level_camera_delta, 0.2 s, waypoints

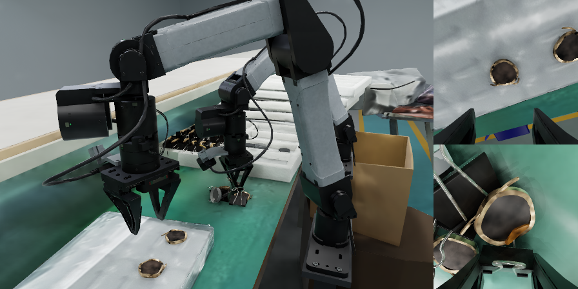R 49 386 828, 3 100 0, -28 1 96, 42. L -113 280 468, 1 100 -1, 66 0 75, 50. Camera 411, 0 32 95, 100 1 0

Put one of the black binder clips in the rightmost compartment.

R493440501500500504495 L500500500500500500499
